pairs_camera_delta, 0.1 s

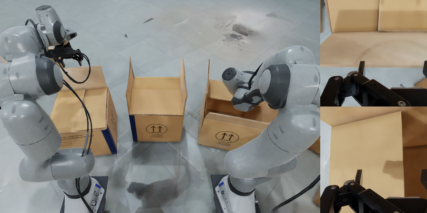R 497 -49 1163, 52 30 80, -21 95 -22, 88. L -505 -235 1115, 0 57 82, -99 10 -8, 88. Camera 1214, 0 -64 -77

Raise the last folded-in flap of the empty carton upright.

R: position x=+3 y=-1 z=+28 rotation rx=+3.5 ry=+0.5 rz=-0.4 | L: position x=-5 y=-27 z=+20 rotation rx=+0.1 ry=-0.1 rz=+0.0
